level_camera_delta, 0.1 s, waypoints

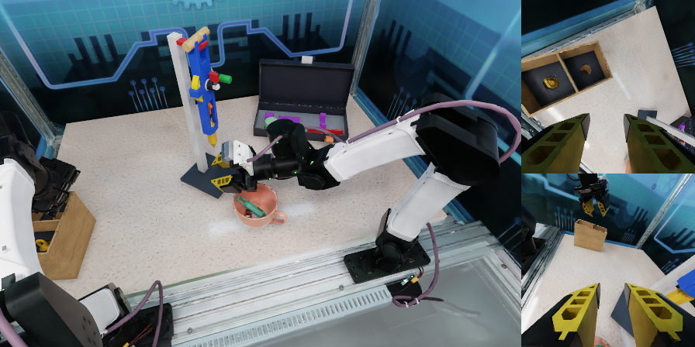R -101 507 447, -97 24 5, -4 -35 93, 34. L -411 484 377, -25 84 47, 33 -38 86, 44. Camera 694, 0 75 66, 100 0 0

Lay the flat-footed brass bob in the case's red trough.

R501504500500500499501 L475526465472480478501
